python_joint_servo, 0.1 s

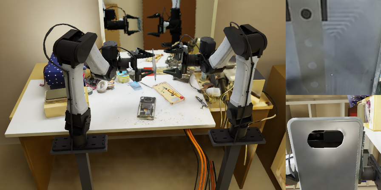R joints 16 97 37 59 -74 90, 288 -59 207, 0 100 0, -2 0 -100, 97. L joints -27 94 35 58 63 90, 261 11 213, 1 -100 0, 0 0 -100, 78. Camera -772 121 788, 81 -6 -58, -7 -100 0
right.servo_j([0.276, 1.696, 0.640, 1.032, -1.288, 1.569])
right.gripper.move(0.097)
left.servo_j([-0.472, 1.638, 0.610, 1.020, 1.095, 1.577])
left.gripper.move(0.078)

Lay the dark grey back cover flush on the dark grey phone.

right.gripper.move(0.098)
left.servo_j([-0.472, 1.645, 0.598, 1.016, 1.097, 1.582])
left.gripper.move(0.071)
